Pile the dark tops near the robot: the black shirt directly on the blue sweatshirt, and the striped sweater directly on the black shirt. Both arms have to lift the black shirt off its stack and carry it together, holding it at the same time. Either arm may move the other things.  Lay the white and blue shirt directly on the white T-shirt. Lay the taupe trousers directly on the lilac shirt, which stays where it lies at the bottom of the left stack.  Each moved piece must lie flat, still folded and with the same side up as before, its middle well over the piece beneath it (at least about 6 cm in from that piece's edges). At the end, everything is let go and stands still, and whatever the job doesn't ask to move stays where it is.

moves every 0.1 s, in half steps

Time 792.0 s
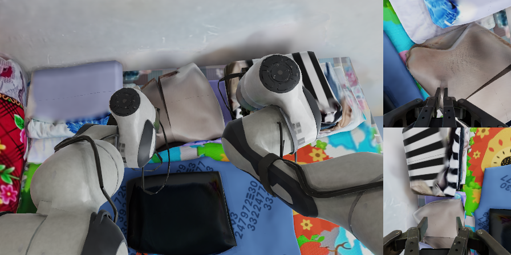C560 R530705386497590543507543410055e572614249 L467754389509594532531467589009e447629271

L497510497499528512490
L498516498499526512490
L500522498500520510490
L500528498500516508490
L502534498498514508490
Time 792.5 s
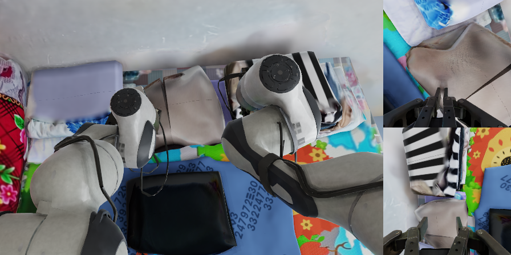C560 R530705386497590543507543410055e572614249 L466754388508594532540468586009e447630271

L502534500499512506490
L502532502501510506490
L502532502501510506490
L503530503501508504490
L503528503501508504490
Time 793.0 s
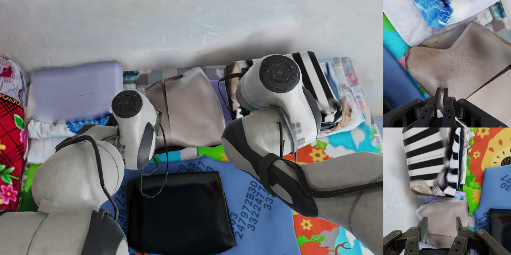C560 R530705386497590543507543410055e572614249 L466756388507595532542468585009e447630272

L502526502501508504490
L502524502499508504490
L502524502499508504490
L502524502499508504490
L502520502499506504490
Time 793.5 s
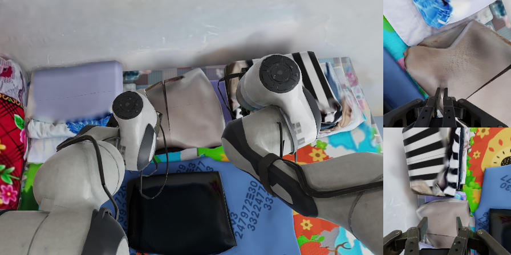C560 R530705386497590543507543410055e572614249 L466758388507595532544469584009e447631273

L503516505
L503508505
L503502505
L502498502
L502494502
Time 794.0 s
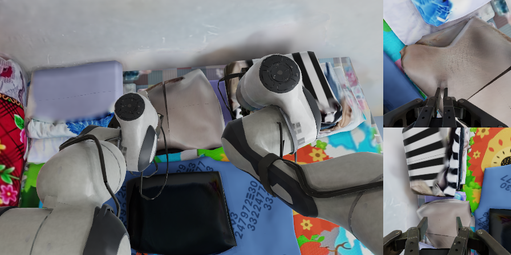C560 R530705386497590543507543410055e572614249 L467760388506595531546470584009e447632274

L500494502
L500494502
L500494500
L500496500
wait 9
L500502498
L500504498
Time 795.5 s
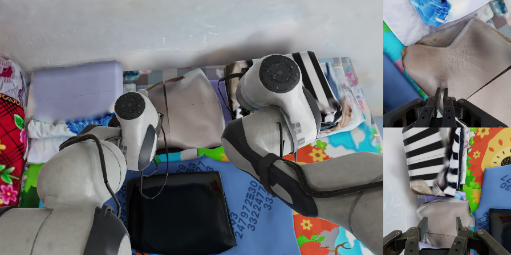C560 R530705386497590543507543410055e572614249 L467760389506595531546470584009e447633274

L500512498
L500520498
L500524498500500500514
L500528498
L500526498500500500517
L500524500502500500508
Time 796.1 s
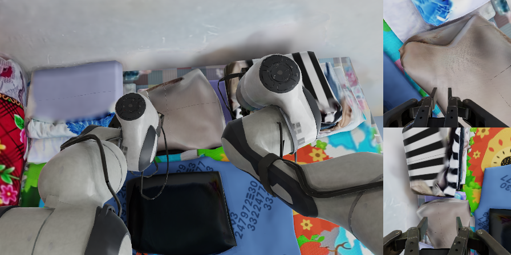C560 R530705386497590543507543410055e572614249 L467761388506595530546470584024e447633274

R502502498 L500512500502500498514
R506504499 L500502502502500498512
R516510501 L500480498502500498515
R526514502 L499458496502500498505
R544524504 L508432492502496498500
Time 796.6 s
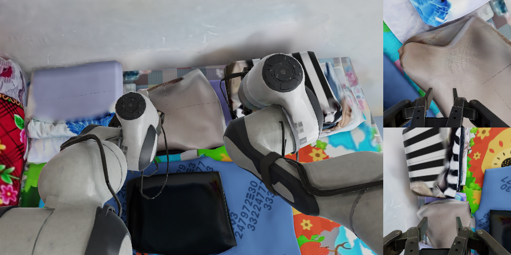C560 R532706387497590543507543410055e572614250 L467759389506595532546469583041e448632274

R556532504 L516410483
R545528502 L515428479
R553532503 L532432476498490500500
R558534505 L544440475498484500500
R558534505 L548452476498482500500
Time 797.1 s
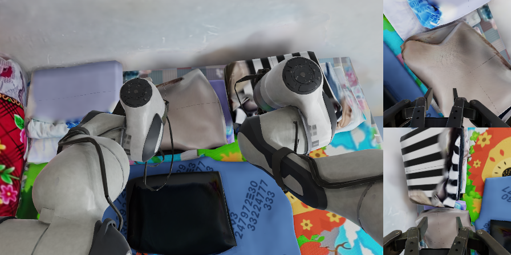C560 R542710388496590543507543410055e574614251 L472745389505594532542468585041e450627268

R568538507 L562452481498482500500
R570542507 L567452486498480500500
R574544508 L569450493498478500500
R554536506 L548466496500484500500
R552536507496502499500 L553474501500484498500
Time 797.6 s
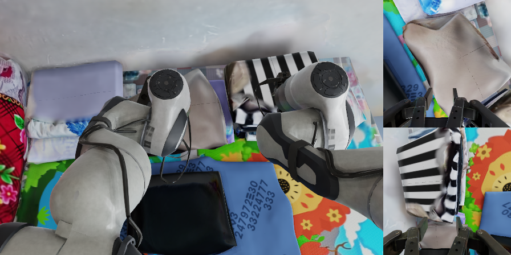C560 R554715390496590543507543410055e576614253 L485737387503595532533469589041e455624264

R549536509494504499500 L558482507499484496500
R555538512494504499500 L568484509499482496500
R559540513492506498500 L581492516499482494506
R558540515490506498500 L589504524500484490506
R556538514488506497500 L594516531501484488506
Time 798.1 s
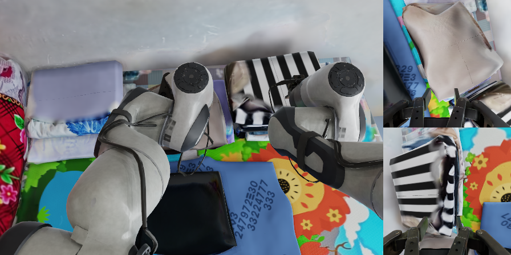C560 R566721391497592540504540408055e577616256 L500731388504594533522467592047e460625263

R536528514488504497500 L565524529500488492500
R533526516488506497500 L567528531498488489500
R535526516488506497500 L575526531499488487500
R544530516486508497500 L589522534499486485500
R536526514488506497500 L574520525499488487500
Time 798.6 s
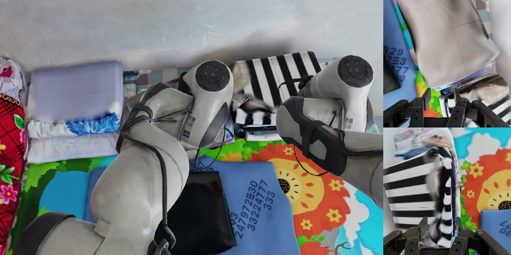C560 R573724392499594535500535406055e576618259 L511732391506594534515465592047e465630267

R540528515488506497500 L581522524497488485507
R539530517488506499500 L584524527498488483507
R546532516486506499500 L594524531498486481507
R549538519488506497500 L601530533498488483500
R547540519488506497500 L602536531497488485500
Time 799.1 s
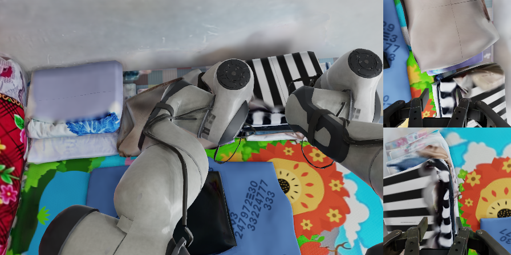C560 R582729394500596529496529404055e576621264 L528733395511593536506464593054e471636270

R539542517490504498500 L596538529497490487500
R526532514492504498500 L570534526496492489500
R520530513494502499500 L556534525498494491500
R514526509 L544532524497496493500
R512526509 L538532521497496493500
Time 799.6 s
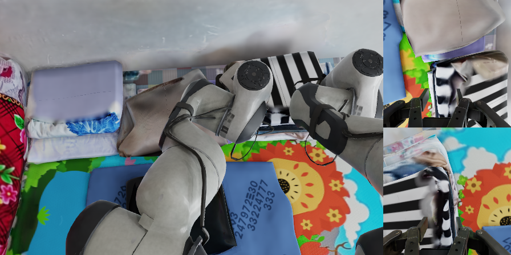C560 R587734396501596527494527404055e576623269 L539736397513592536503463593054e476644274

R513524507 L535530518497496493500
R512522509 L533528516497496493500
R510518508 L528526514497496493500
R508516508 L526526514497496495500
R508516508 L524526511497496495500
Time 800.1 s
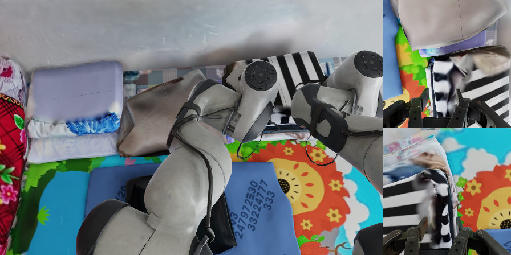C560 R589737396501597526494526404055e577625270 L544738399513592536503463593054e478648276

R508516510 L524526511497496495500
R508516510 L522526511497496495500
R508514510 L516524512497496495500
R506512510 L510520510497496495500
R504510509 L506518510497496495500
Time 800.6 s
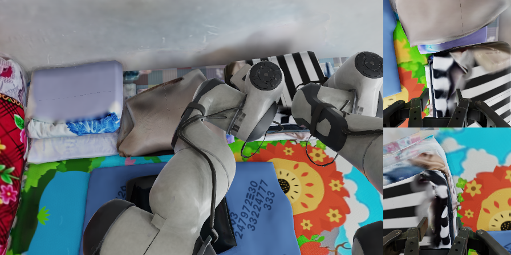C560 R589738396500597525494525403055e577625271 L546739399513592536503464593054e479651276

R504508509 L505518507497496495500
R504508509 L503518507497496495500
R505506507 L503518507497496495500
R503506507 L503516507
R503502505 L503512505
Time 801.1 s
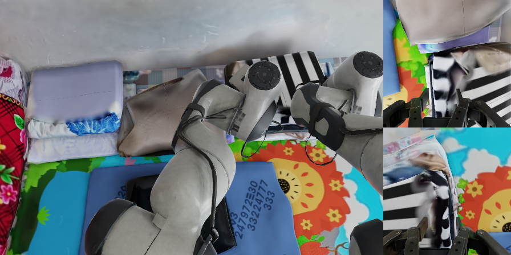C560 R589739397501597525495525403055e576626272 L547741400514593535501465594054e480653277

R502500502 L501506504
hold
R500498498 L500496502
R501498496 L498496500
R501498496 L498496498
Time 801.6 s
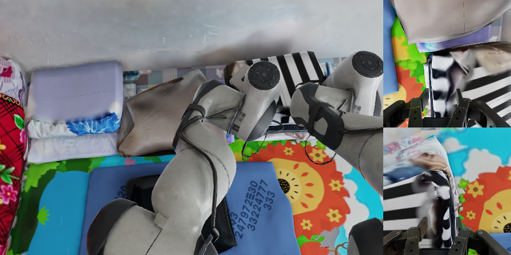C560 R590739398501597525495525403055e576627272 L547742401514593535500465594054e480654278

R501498496 L497500497
R501498496 L497500497
R501498496 L497500497
R501498496 L497500497
R499498496 L499500496
R499498496 L499500496
R499498496 L499500496
R499498496 L499500496
R499498496 L499500496
R499498496 L499500496
R497498495 L499500496
R497498495 L499498496
R497498495
R499498496 L500496498
R499498496 L500496498
R499498496 L500496498
R499500496
R499500496
hold
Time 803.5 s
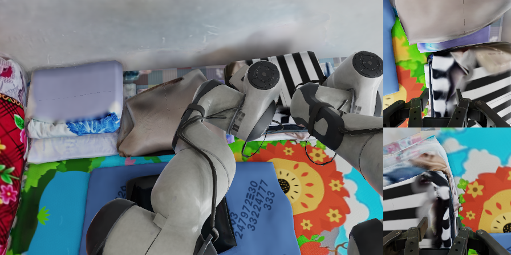C560 R590739397501597525495525403055e576626272 L547742401514593535500465594054e480653278

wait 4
R501506504 L502504502
R503510505500498500500 L502506502
R503516507 L503508503500498500500
R504520511500496500500 L505508503
R505524513 L507510506500496500500
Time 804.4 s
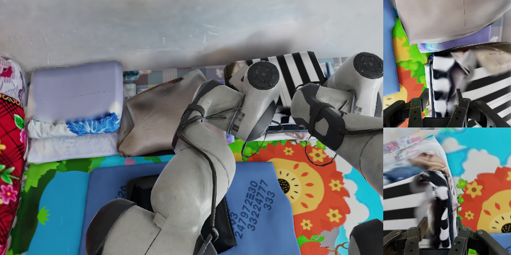C560 R590739397501597525496525403055e576626272 L547742400514593535500465594054e480653277

R506528518 L507512508
R508532518 L508516508
R506536520 L508522508
R506538520 L508526508
R505538522 L508530510502494498500
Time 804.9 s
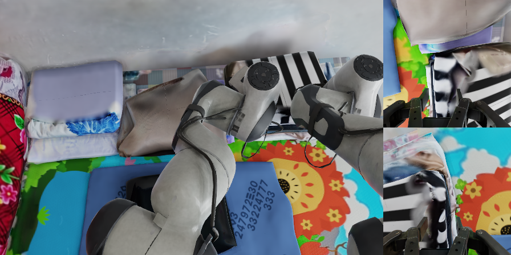C560 R590742396500597524496524403055e576627273 L547743400514593534500466594054e480653278

R505538522 L510532510502494498500
R505536522 L510530512502494498500
R505536522 L511530515505494497500
R505536522 L513530515505494497500
R505536522 L513528515505494497500
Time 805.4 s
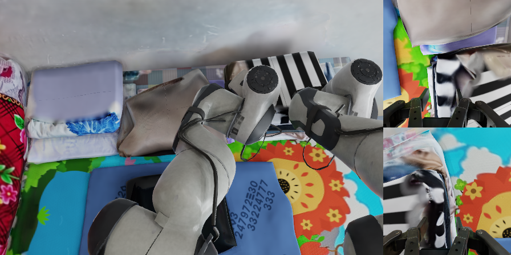C560 R590745396500597524496524403055e575628274 L546747399513593533500467594054e480655278

R505536522 L513530515505494497500
R506538520 L513530515505494497500
R506536520 L513528515505494497500
R506536520 L513530515505494497500
R506538520 L513530515505494497500
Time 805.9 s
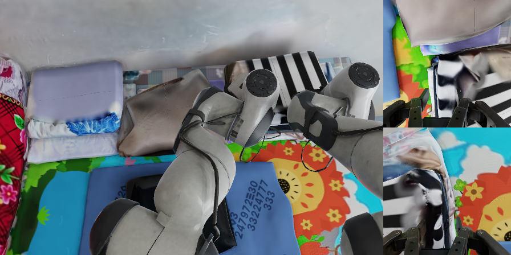C560 R590748396500597524496524403055e575630276 L546749399513593533500467594054e480656279

R506536520 L511530515505494497500
R504542517 L511536515505496497500
R500500500 L500500500500500500500
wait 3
R502508500 L500508500
R502514500 L500514500
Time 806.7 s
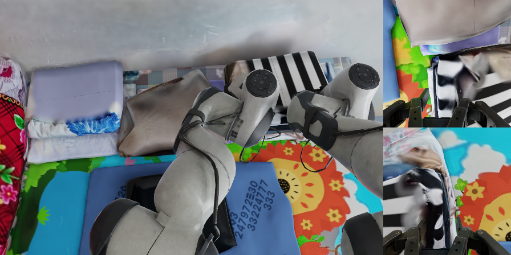C560 R590748397500597525496525403055e575630276 L546749399514593533500466594054e480656278

R502514500500500500460 L500514500500500500460
R502514500500500500460 L500514500500500500460
R502514500500500500460 L500514500500500500460
R501518496498500500464 L501520496498500502462
R501522494496500499479 L501526494498500502478
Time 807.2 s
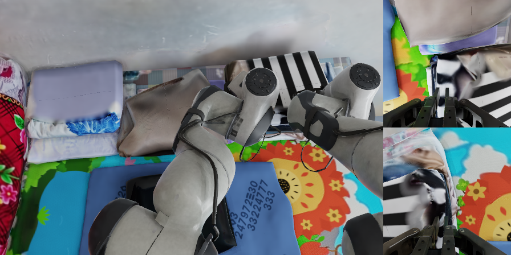C560 R590747397500596526496526404013e575629275 L546748400514593534501466594014e480655278

R501522496496500499488 L501526496498498502485
R501520496496500499489 L500526498500498500490
R501520496496500499489 L500524500500498500490
R500520498 L500524500500498500490
R500518498 L500524500
R500518498 L500524500
R500518498 L500524500
R500518498 L502524500
R500512498 L502518500
R500506498 L502512500
R500498498 L502502500
R500488498 L502494500
R501474496 L500478498
R501460494 L501464496
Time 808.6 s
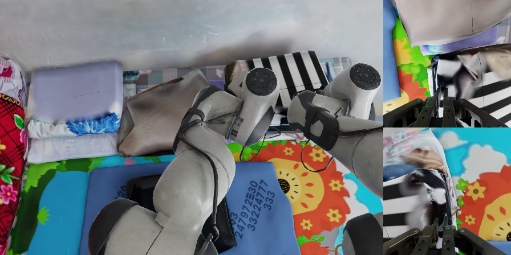C560 R590748397500597526496526404011e576629275 L546748399514593533501466594009e480655278

R500440490 L501446494
R502424490 L502430492
R502428492 L501440496
R499440494 L500456500
R499454496 L500476502
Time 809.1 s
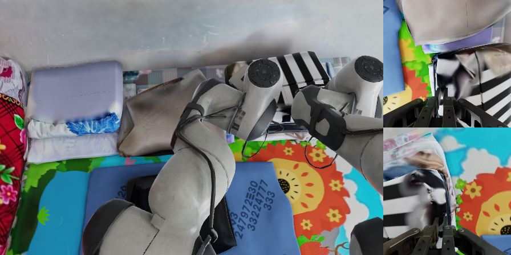C560 R590741396499597524497524403011e577626272 L546740398514594532501467594009e479651276

R500466498 L502488502
R500472498 L503492505
R502472498 L503492505
R502472500 L503490507
R502478500 L503490507
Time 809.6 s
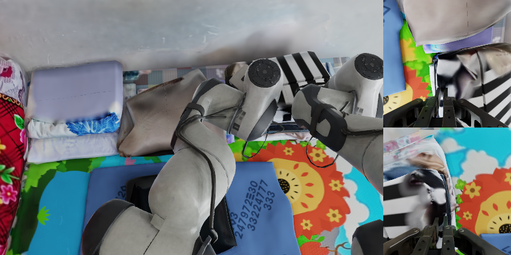C560 R590739395501597524497524403011e577625271 L546740397514594532501467595009e479650276

R500486500 L501492506
R500494500 L501494506
L499500506
R500506500 L499502504
R500506500 L499502504
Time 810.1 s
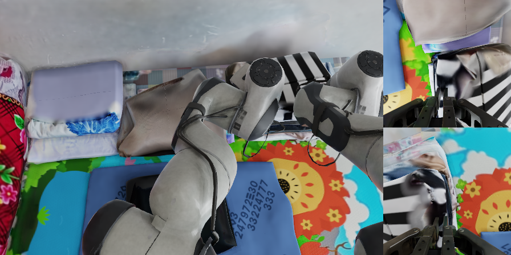C560 R590737396500597525496525403010e577625270 L547738397513593533501467594009e480650276

R500506500 L499502504
R500506500 L499502504
R500506498 L501500506
R500506498 L501500504
R500506498 L501500504
R500506498 L501500504
R500506498 L501500504
R500506498 L501500504
R500506498 L501500504
R500506498 L501500504
R500506500 L501500504
R500506500 L501498504
R500506500 L501498504
R502506500 L501498504
R500496498502500500491 L500486502
R501484496 L500476500504500501491
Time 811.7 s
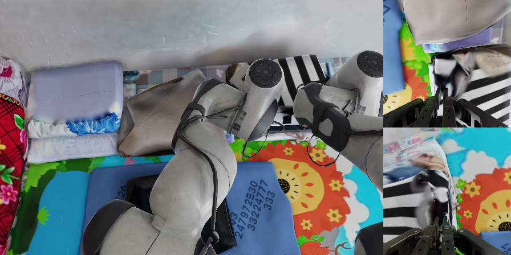C560 R590737395500597525496525403010e577625270 L546739397513593533500467594009e480650276

R498460491505500503491 L499450496506500501491
R497436485509500504491 L496424489509500504491
R491402474513498505491 L491388477513500505491
R486376460515498507491 L485364464515500507491
R473362445517498508491 L472350449515500507491
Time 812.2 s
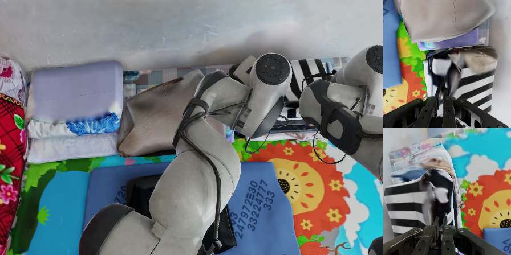C560 R591725396501595531496531405010e580620264 L548726398513591540500460592009e479644271

R463358435516498510491 L462346438515500507491
R449360425516498510491 L448352431515502505491
R440366421515498507491 L437358425516502503491
R426380418513498507491 L423374422514502503491
R416394418510496508491 L413386421512502503491
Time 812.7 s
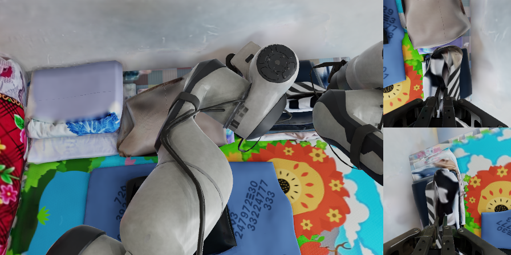C560 R584700387501591541494541409010e589610245 L540700390511587548502452588009e473626258

R406422424507496508491 L404414426508502502491
R402444431503496507491 L400434433
R411462441499498506491 L408454443
R409478449 L406468451
R406488455495498503491 L405476458502506502490
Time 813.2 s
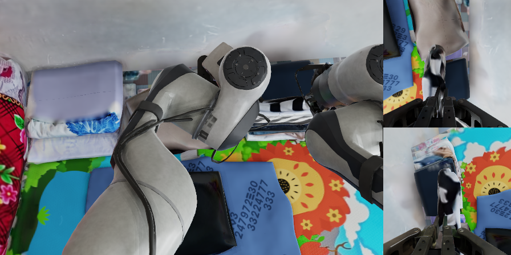C560 R568691378499590543493543410010e595607235 L524692381511587549500451587009e462615246

R401492456493498503491 L400482460502506502490
R424492463495498503491 L423482467502506502490
R424492463494498501491 L423482467500506500490
R422492464494498501491 L421480466500506500490
R412492462494500501491 L409482466500508500490
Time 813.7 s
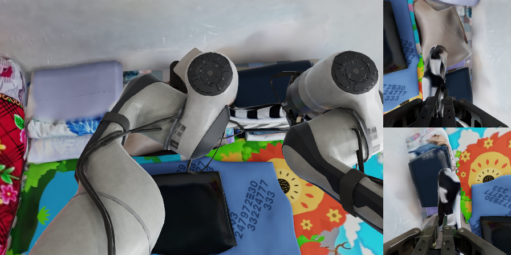C560 R553692373497591542493542409010e594607235 L510692376510588547501453588009e455611240

R427490470494498501491 L424480471500506500490
R423490469494498499491 L421478470500506498490
R421490470492498498491 L419478470
R410492470492500498491 L408480470500506498490
R427492478493500496491 L424480475
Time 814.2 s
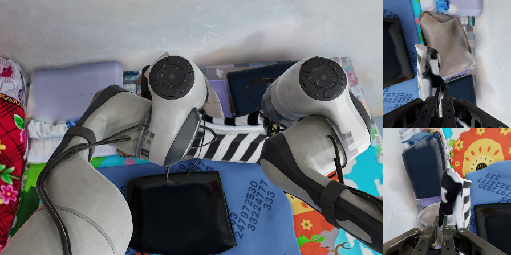C560 R539691368496592540492539408010e591607235 L496692372510589545502455589010e449609234

R423494479493500496491 L420482474500504498490
R419496478493498496491 L416482473500504500490
R410498474493500496491 L408484470498506500490
R429498478493500496490 L426484473
R427504468491498496491 L426488463498504500490
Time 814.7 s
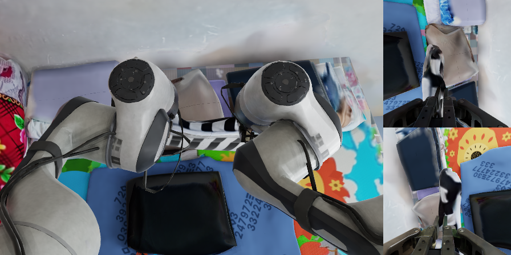C560 R525692364496592538492538408010e587608236 L482693368510590543502457590010e444607229

R427508459488498497490 L426492455496504501490
R430510456486498497490 L427494451494506501490
R431516442484500499490 L430500437492506500490
R435522430482500498490 L432506426490506500490
R448524431482500500490 L445506426492506500490
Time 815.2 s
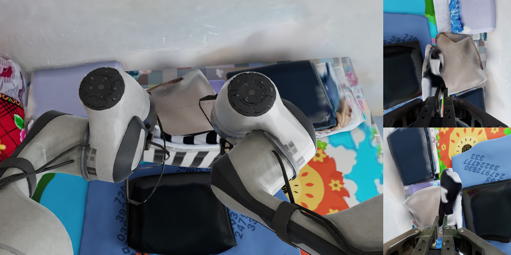C560 R514695356498594534492533406010e584608237 L471696360510592537502463593010e439606223

R458530421479500502490 L456512419492506500490
R468536413479500502490 L465516408491506502490
R476536413481500502490 L475516410491506502490
R482538404481500504490 L480518403491508502490
R488542395480500506490 L486522397491508504490
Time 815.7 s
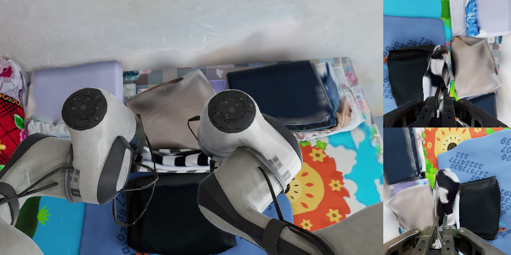C560 R510701344499597526493526404010e584608235 L466702347511595530500469595010e435606216

R492536396482500506490 L492518398493508505490
R497536393484500507490 L494522396493508505490
R497538391484500507490 L497524395493506505490
R496536399484500509491e527492461 L495524401493506505490
R495542401484500509490e522494464 L493530402492504507490
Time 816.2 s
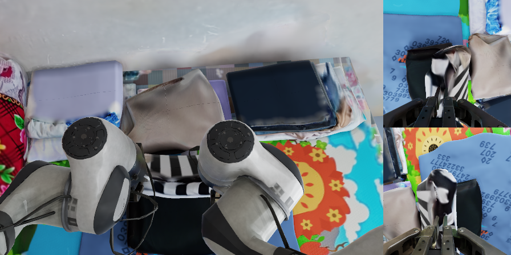C560 R510710328500598518493518402010e587607232 L467711332512597523502476597010e432607209

R494548407486500509491 L492534406494504507490
R494546415488500510491 L492534414494504507490
R494552417488500510491 L494542417495504505490
R495556421488502510491 L493546421497504505490
R494554427488502510491 L493544429497504505490
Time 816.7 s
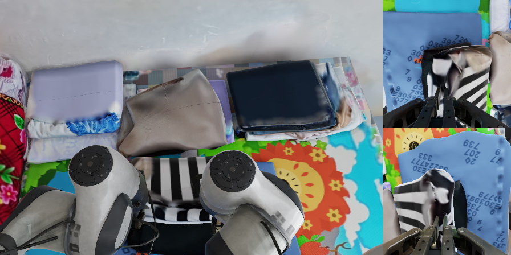C560 R511722315499599512493512401010e588606229 L467722319511598516503483599010e430607205

R495560431488502508491 L493552431497504503490
R492564433488502508491 L492558435497504503490
R492558443490502508491 L490552443
R491566447490502506491 L491560449
R491574455491502504491 L491564455499502504490
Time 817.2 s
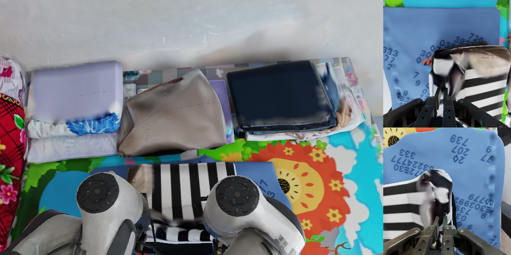C560 R511733306497600508493508401010e587607229 L468733310511598514503486599009e431607205

R492566463493502505491 L492558463
R492566472493502503491 L492558472
R490560479493504503491 L490558479
R491554484493504503491 L491554486
R490546488495504503491 L490548490
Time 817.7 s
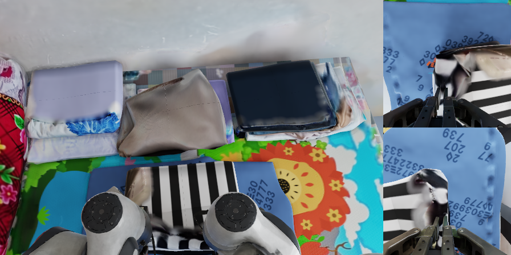C560 R511743302497600506494506400010e583607232 L468742306510598514503485599010e432607208

R492540490495504503491 L492542492
R492534492495504503491 L491538494
R492530492495504503491 L491534494
R492526492495504505491 L491530494
R490522492495504505491 L489526494
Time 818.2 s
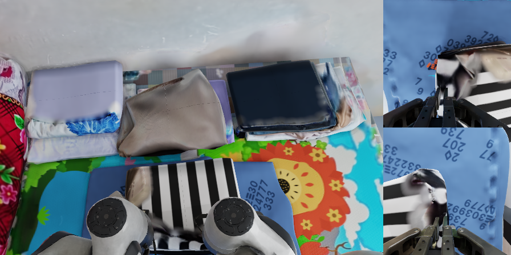C560 R511749302497600506494506400010e580608234 L468747305509599514503486599010e435606213

R492522492495504505491 L489526495
R491522494495504503491 L491526496
R491518494495504503491 L491522496
R491514494495502503491 L491518496
R489510494497502503491 L489512495
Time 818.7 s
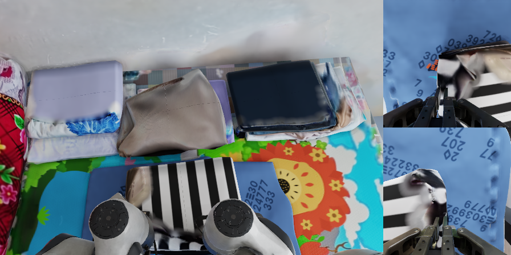C560 R511751301497600506494506400010e578609235 L468750305509599514503486599010e436606216

R489508494497504505491 L489508495
R489506494497504505491 L488506497
R489506494497504505491 L488506497
R489506494495502503491 L489506495
R489506494495502503491 L489506495
R489510494495502503491 L489510495
R489514494495502503491 L489514495
R489520494495502503491 L489520495
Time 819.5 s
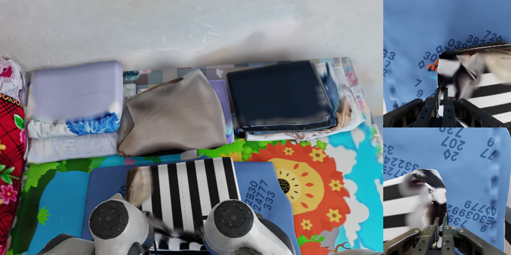C560 R511751301497600506493506400010e578609236 L468750305509599514503486599010e437606217

R489524494495502503491 L489526495
R489524494497502503514 L490526498498504500514
R491522496497502505510 L490524498498504500509
R491510496497504505523 L490512498498504502522
R485496501497504505513 L494504490496506501514
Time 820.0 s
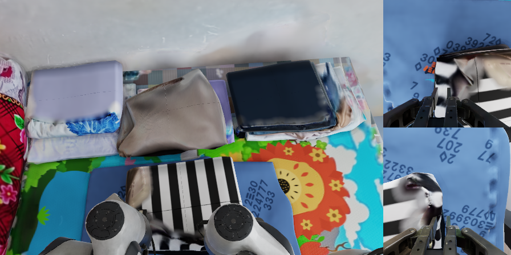C560 R513755299499600504493504400025e577609236 L466752307510598516500484599024e437606219

R477466511500502508518 L502480482495510503517
R475442513500502508509 L503460478493510503510
R486412517500502508507 L495434476493510503507
R497386522500502508500 L489410477495510503500
R525374534500502508506 L475398484495510503506
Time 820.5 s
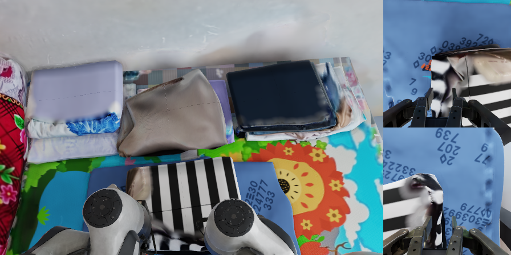C560 R514748299499600503493503400040e581608234 L466744310511598515500485599038e435606214

R555372547502502509500 L461398489497510503505
R572388555502502509509 L455414492497510503510
R580404556505502507505 L453430492497510505506
R579418552505500507505 L455444492494512507505
R551442536505500505500 L467466484494514507500
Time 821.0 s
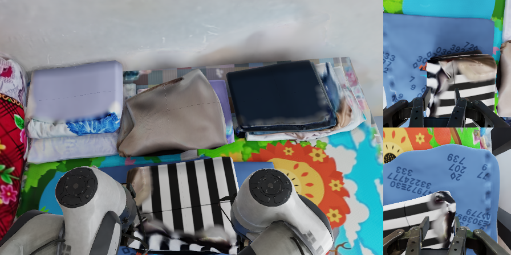C560 R526734306498600503492502400049e594606226 L460730314512598516498484599049e431607203

R550444536505498505505 L466468488494514507505
R553442538505498505505 L463466490494514507505
R562436544503500505505 L459460491494514507505
R551440540505500505500 L466466486494514507500
R545438539505500505505 L469468485494514507500
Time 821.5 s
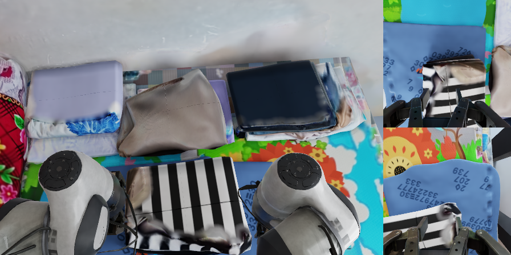C560 R538728310498600502492502400055e601606221 L455723319511598516498484599054e430607203

R537440537505500505500 L474472480494514507500
R535444534505500505500 L474474478494514507500
R531446536505500505500 L476476478494514507500
R527450537505498505500 L479480475494516507500
R519452535505498505500 L481484473494516507500
